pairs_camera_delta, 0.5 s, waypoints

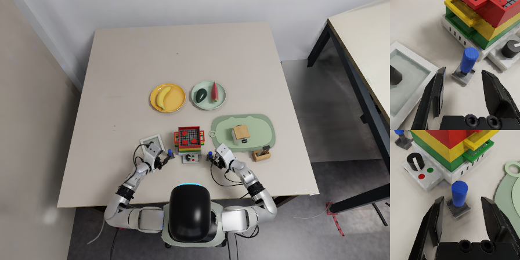R 86 120 1109, -63 -27 73, 67 -66 34, 44. L -141 117 1112, 55 -35 76, 77 56 -30, 43. Camera 1095, -1 -47 -88

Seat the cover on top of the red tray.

R: position x=+6 y=+2 z=-14 rotation rx=-0.3 ry=-1.0 rz=+0.3 grip=-1 | L: position x=-75 y=-14 z=+13 rotation rx=+0.0 ry=-4.8 rz=-10.6 grip=+1
